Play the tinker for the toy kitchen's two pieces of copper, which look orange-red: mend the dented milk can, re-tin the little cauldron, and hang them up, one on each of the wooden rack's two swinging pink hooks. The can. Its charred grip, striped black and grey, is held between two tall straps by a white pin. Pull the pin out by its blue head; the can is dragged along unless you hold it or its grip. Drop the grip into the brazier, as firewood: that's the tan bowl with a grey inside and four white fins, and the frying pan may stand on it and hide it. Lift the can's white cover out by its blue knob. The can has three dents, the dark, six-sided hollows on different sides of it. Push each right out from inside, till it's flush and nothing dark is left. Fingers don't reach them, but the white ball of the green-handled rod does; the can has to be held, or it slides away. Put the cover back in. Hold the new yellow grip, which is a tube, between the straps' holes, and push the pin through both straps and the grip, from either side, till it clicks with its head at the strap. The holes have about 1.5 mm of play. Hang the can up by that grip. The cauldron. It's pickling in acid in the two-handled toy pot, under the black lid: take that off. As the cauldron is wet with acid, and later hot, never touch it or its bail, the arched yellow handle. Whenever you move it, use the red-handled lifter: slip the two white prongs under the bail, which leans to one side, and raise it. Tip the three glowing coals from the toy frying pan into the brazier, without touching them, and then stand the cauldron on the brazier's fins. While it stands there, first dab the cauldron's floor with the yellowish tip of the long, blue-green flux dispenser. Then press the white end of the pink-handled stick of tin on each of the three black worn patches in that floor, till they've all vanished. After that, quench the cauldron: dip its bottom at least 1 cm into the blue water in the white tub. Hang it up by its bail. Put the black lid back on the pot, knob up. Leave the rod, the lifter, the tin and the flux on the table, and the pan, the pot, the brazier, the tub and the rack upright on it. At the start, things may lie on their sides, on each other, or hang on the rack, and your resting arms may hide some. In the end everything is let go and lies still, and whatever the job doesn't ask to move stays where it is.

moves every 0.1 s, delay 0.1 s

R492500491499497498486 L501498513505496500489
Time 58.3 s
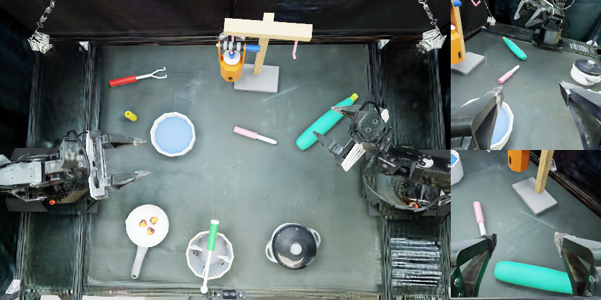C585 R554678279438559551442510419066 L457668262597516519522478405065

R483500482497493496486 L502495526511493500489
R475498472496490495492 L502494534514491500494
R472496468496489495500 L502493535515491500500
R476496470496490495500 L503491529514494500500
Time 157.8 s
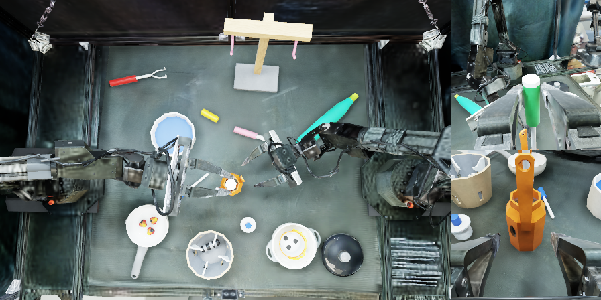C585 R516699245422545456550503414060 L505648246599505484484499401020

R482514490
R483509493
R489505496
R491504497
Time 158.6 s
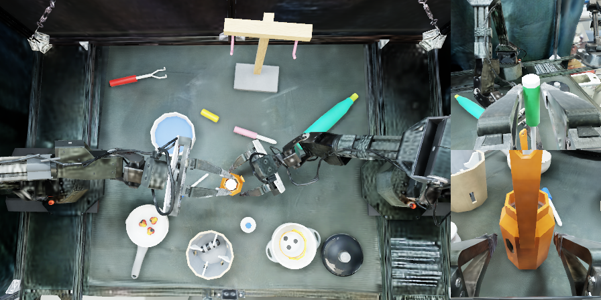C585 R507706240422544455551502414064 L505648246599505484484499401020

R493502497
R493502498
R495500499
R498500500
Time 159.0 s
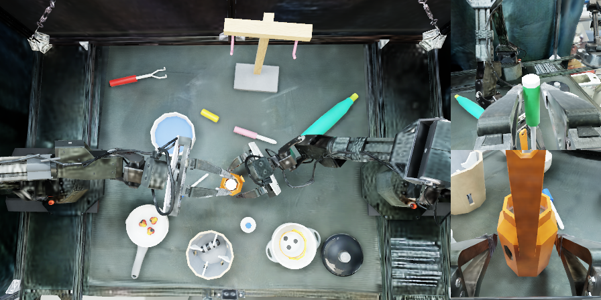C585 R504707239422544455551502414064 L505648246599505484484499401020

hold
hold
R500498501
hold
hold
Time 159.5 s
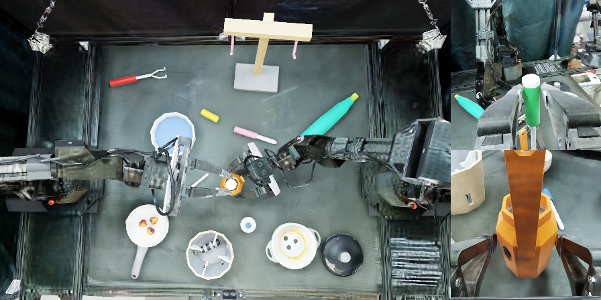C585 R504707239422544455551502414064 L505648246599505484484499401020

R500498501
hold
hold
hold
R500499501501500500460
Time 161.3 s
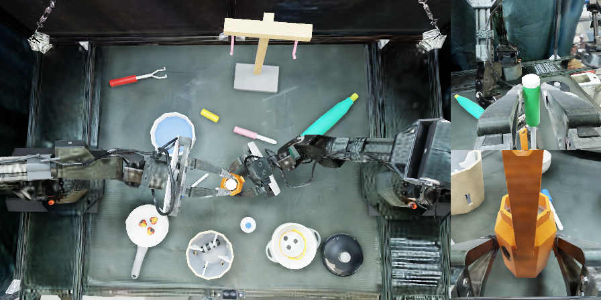C585 R504707239422545456551503414056 L505648246599505484484499401020

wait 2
L501511499501500499490
L502522499
L501532499
L500535499
L500537500
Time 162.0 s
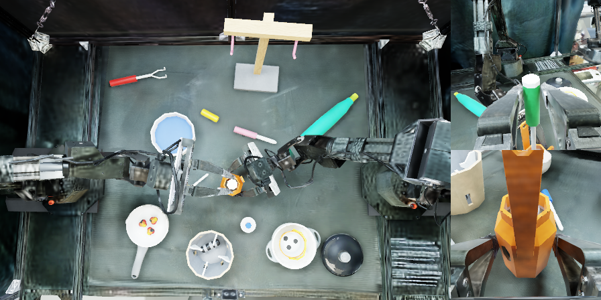C585 R504707239422545456551503414056 L506655246599504484484500401020

L499537500
L498529497
L496520493
L495510488
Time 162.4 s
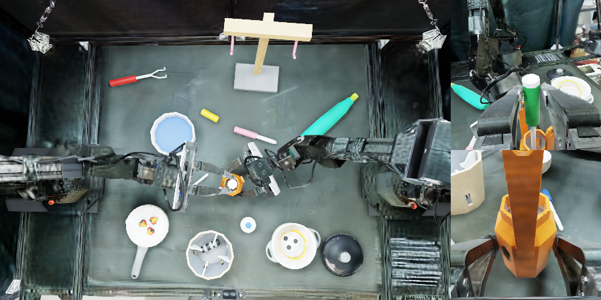C585 R504707239422545456551503414056 L506667246599504484484500401020

L494505482
L495503486
L496501492
R500501502 L497499494
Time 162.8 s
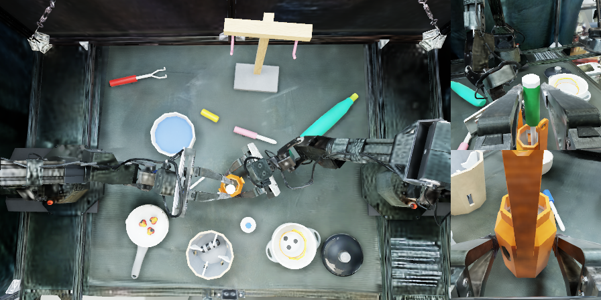C585 R504707238423545455551503414056 L505669243599504485485500401020

R500501503 L497500494
R500500502 L498499494
R500500502 L497500494
R500500502 L498498495
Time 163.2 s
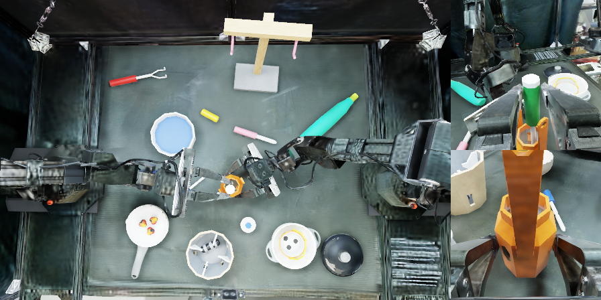C585 R504707238423545455551503414056 L505669243599504485485500401020

R500501502 L499498497
L502500505
R500500502 L505499513
L504505516
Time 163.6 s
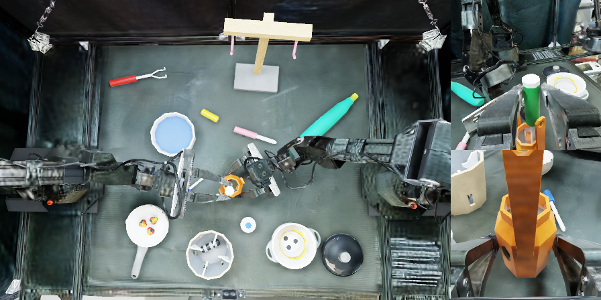C585 R504707238423545455551503414056 L504669243598504483483500401020

R500501502 L503512518
L501510519
L498505521
R500500498 L497504518
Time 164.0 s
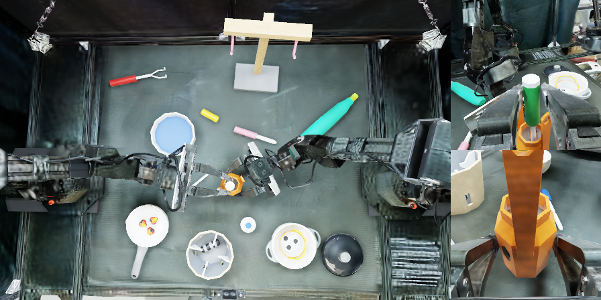C585 R504707239422545456551503414056 L505671246598503482482500402020

L499504514
R500500498 L500503511
R500500498 L500503511
L500503511
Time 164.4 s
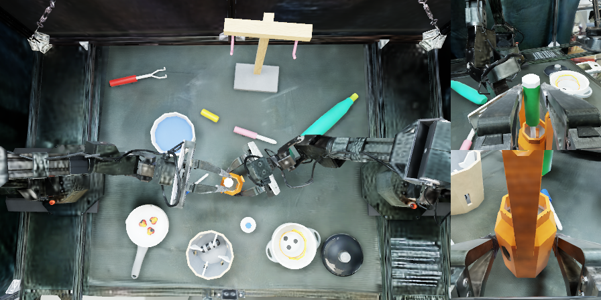C585 R504707239422545456551503414056 L504671247598503481481500402020

L501503511
L501503509
L501503507
R500500497 L504502500
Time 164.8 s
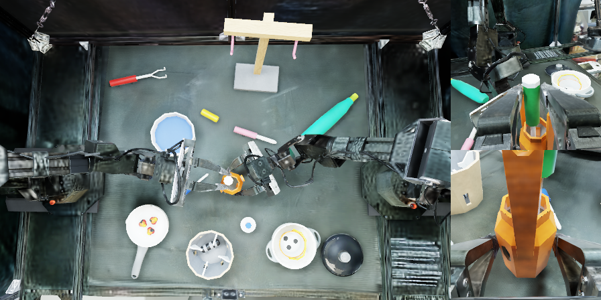C585 R504707240422545456550503414056 L504671248598504482482499402020

R500500497 L507501491
R500501497 L506489489
R500499497 L505475489
L508474488
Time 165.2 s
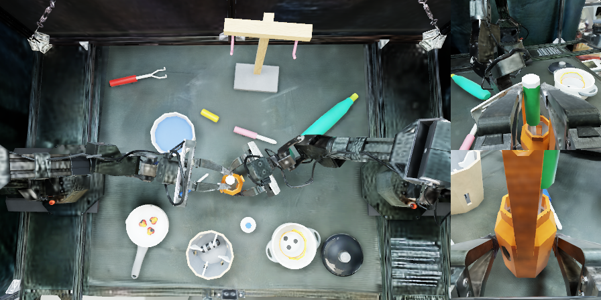C585 R504707239422545456551503414056 L505672248599506485485499401020

L512477488500502497490
L512485487500502497490
L511489486500503497490
R499499503 L508492487500503498490
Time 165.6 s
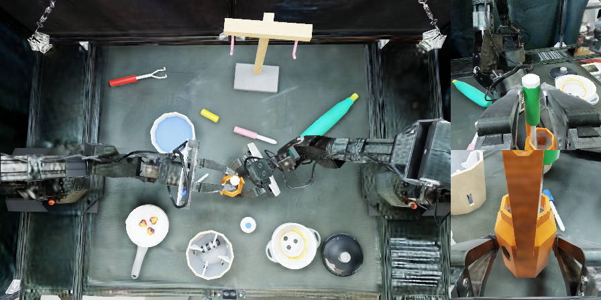C585 R504707238423545455551503414056 L508667248599505486486499401020

R500500502 L505493488500503498490
R500500503 L504492491
R500500503 L504492490500502498490
L504493491
L503492490500502498490
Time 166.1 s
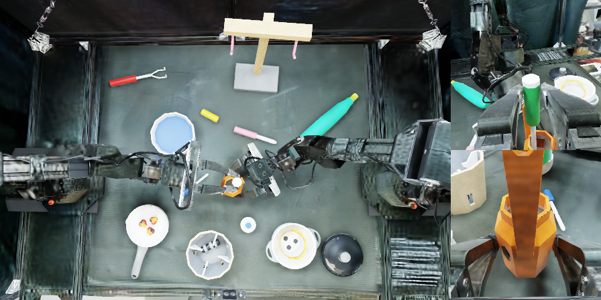C585 R504707238423545455552503414056 L509667247599506485485499401020

R499500503 L498494493
R500500503 L494494496
R500500502 L490488498
L487483500
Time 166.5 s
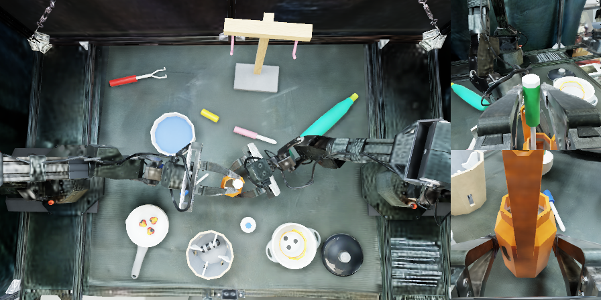C585 R504707238423544455551503414056 L509666246599505484484500401020

L490469501
L493460502
L496451503
L497446504
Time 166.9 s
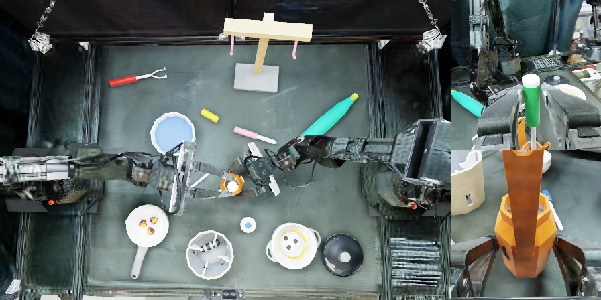C585 R504707239422545456551503414056 L506655245598504483483499402020

R500500498 L498464504
L499483504
L500494504
L499497504
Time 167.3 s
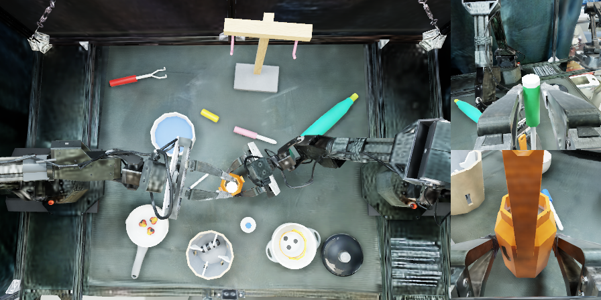C585 R504707239422545456551503414056 L506644245598504483482500402020

L499497503
L499497504
L500498504
L500499502
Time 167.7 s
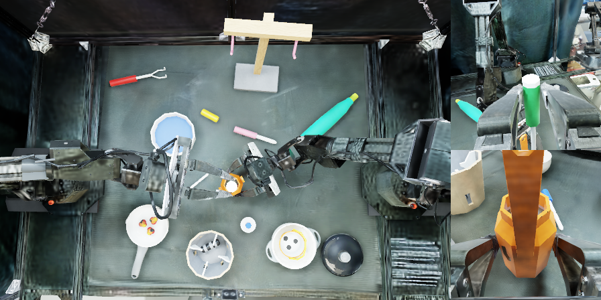C585 R504707239422545456551503414056 L506644245598504483483500401020

hold
hold
hold
R500500500500500500514 L500485500
R500500500500500500510 L500470500
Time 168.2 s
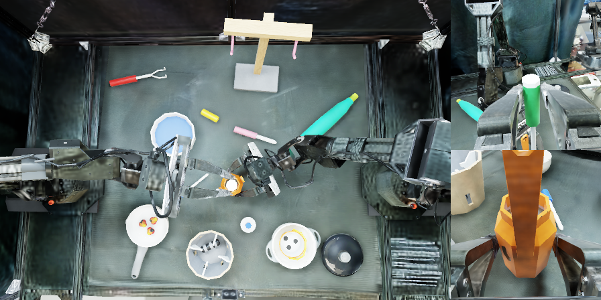C585 R504707239422545456551503414056 L506643246599504483483500401020

R500501500500500500508 L501470510505496503490
L503477518510491505490
L503494527513487509490
L502507527513486511490
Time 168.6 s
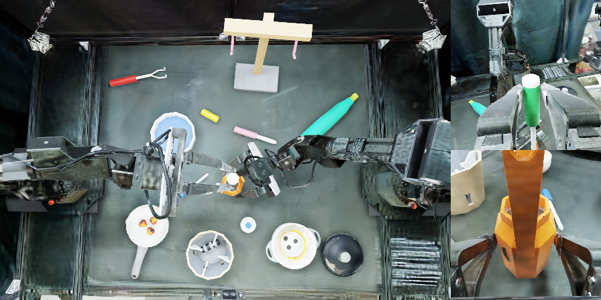C585 R504707239422545456551503414064 L506634251599509491490505401020

L499515524513487513490
L497518520512489514490
L494519517511491515490
L491521515512493517490
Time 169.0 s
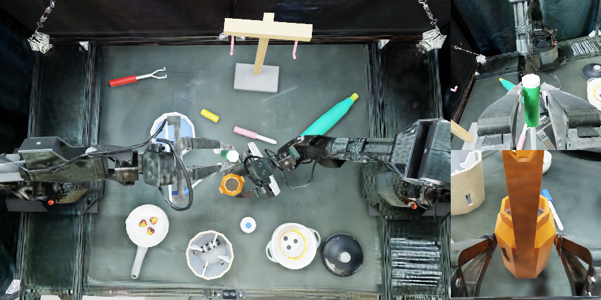C585 R504707239422545456551503414064 L505639262596525510505520402020

L488524511510495519490
L486526508508496519490
L484529503507498520490
L483531500508500520490
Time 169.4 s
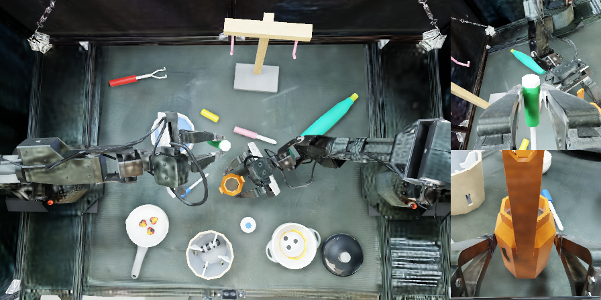C585 R504707239422545456551503414064 L499647267587544521506534406020

L481533497507502521490
L481535495507503521490
L480538492505505522490
L479540491505507522490
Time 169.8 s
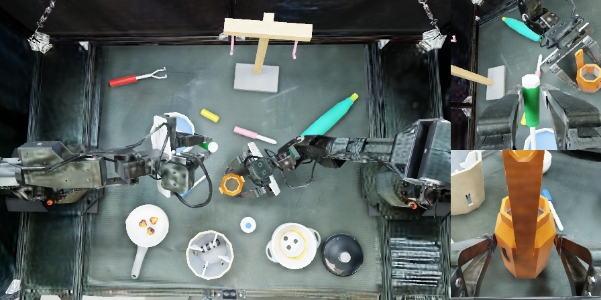C585 R504707239422545456551503414064 L491657268574562524495542409020

L486529492503505515490
L485530491502505514490
L481537489502507517490
L483532490502506515490
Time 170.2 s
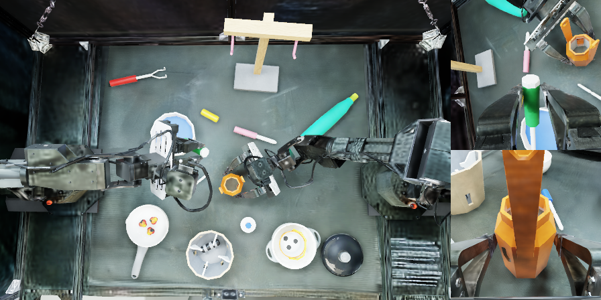C585 R504707239422545456551503414064 L485666266564574522482543412020

R506495503 L481535490502507516490
R513490506 L478539488502508517490
R513489507 L481534490501507515490
R520485511 L479534488501508515490
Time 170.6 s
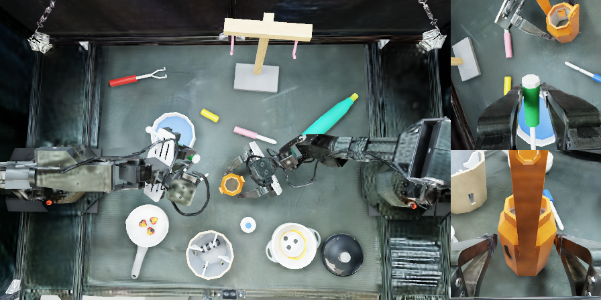C585 R506706240423545455552504414064 L479675263552583519468540414020

R527481513 L474537488501509517490
R523483513 L477532489500508515490
R524481510 L475531488500508516490
R528477506 L471533487500510517490
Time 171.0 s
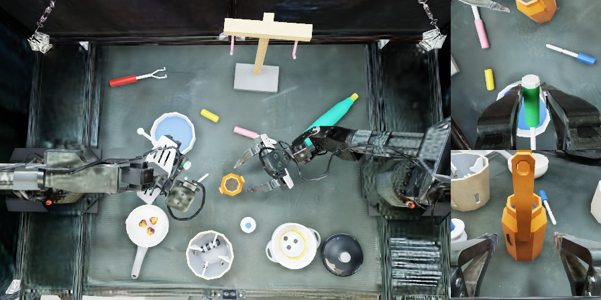C585 R512700244422544455551504414064 L472683260540590515455534418020

R524480505499500500500 L475529489500508515490
R525479502 L474528488499509515490
R527476497499500501500 L470530488499510517490
R523480497 L473526489499509514490
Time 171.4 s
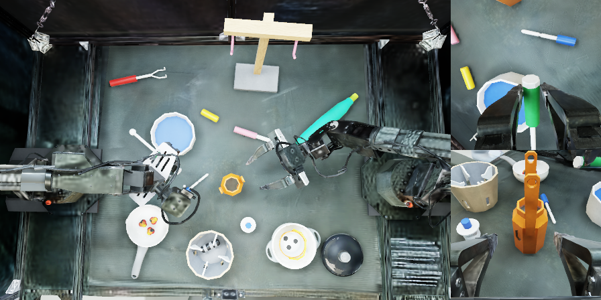C585 R520692245422543455552504414064 L465691257527596511442525423020

R525481496 L471525488498509515490
R530481494499500499500 L466527487498510517490
R526485496 L470524489498509515490
R527489495 L473527490498508513490
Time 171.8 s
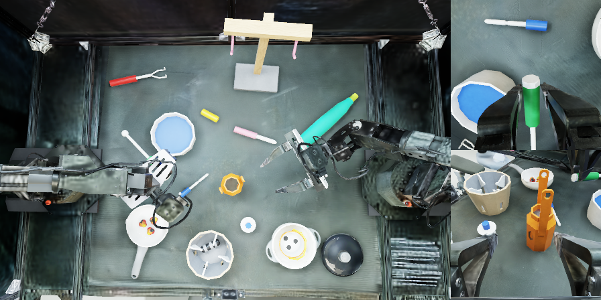C585 R529684243422542454552504415064 L456697254513599506431514429020

R528491493 L476529490498507512490
R527491494 L476530491498507512490
R519496496 L482522493499505508490
R515501497499501497500 L487521496500503505490
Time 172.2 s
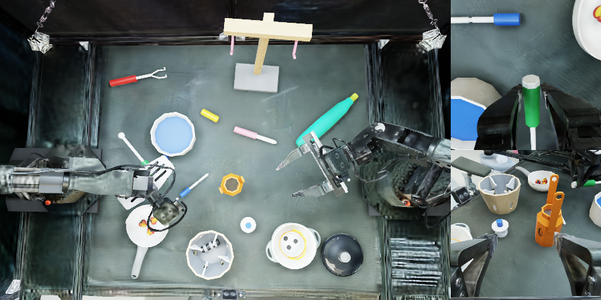C585 R537679241422542454552505415064 L451705251503600503426504433020

R513502497499501497500 L490521497500503504490
R512502497 L491521497500502504490
R511503498 L492519498500502504490
R510503499499502497500 L491517499500501503490
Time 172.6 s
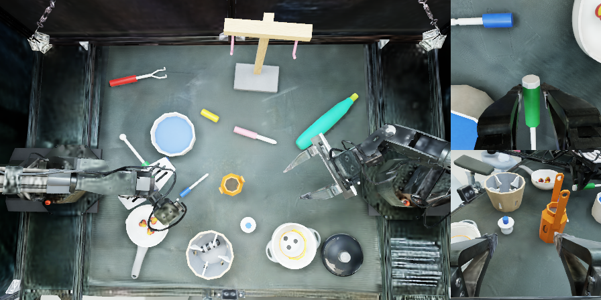C585 R541678240422543454553505415064 L450709250501600502425503434020

R509503499499502497500 L491516498500502503490
R508503499 L491515499500502503490
R508504500 L491515499501502504490
R507504500 L491513499501501503490
